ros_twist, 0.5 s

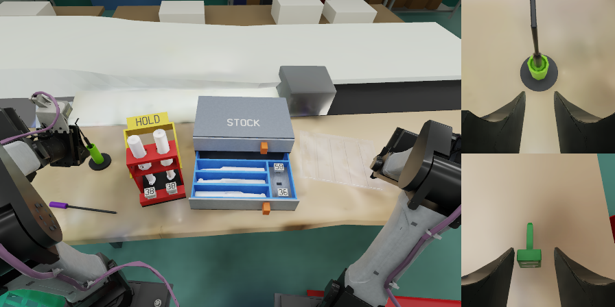R 369 -553 27, 15 -91 -38, -99 -15 -1, 43. L 327 427 108, 83 3 -56, 3 -100 -1, 31. Camera -69 -6 628, 64 3 -77, 7 -100 2

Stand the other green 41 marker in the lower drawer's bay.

right_twist: {linear: {x: 0.001, y: 0.000, z: 0.000}, angular: {x: 0.00, y: 0.00, z: 0.00}}
right_gripper: {position: 0.044}
left_twist: {linear: {x: 0.000, y: 0.000, z: 0.000}, angular: {x: 0.00, y: 0.00, z: 0.00}}
left_gripper: {position: 0.032}
